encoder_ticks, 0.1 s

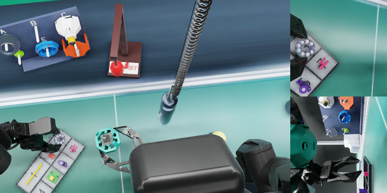R joints -24 -15 104 -60 162 52 38, 259 164 159, 60 80 8, -80 60 0, 78. L joints 2 65 -32 -91 0 4 -51, 294 343 30, 2 -40 -92, -100 -8 1, 38. Camera 69 50 1217, 29 -3 -96, -11 -99 0
1770,1882,3235,1363,3889,2635,2481,78,2065,2788,1687,1012,2045,2088,1468,38

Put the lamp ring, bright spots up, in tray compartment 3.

1770,1882,3235,1363,3889,2635,2481,65,2054,2771,1680,1033,2034,2078,1467,31
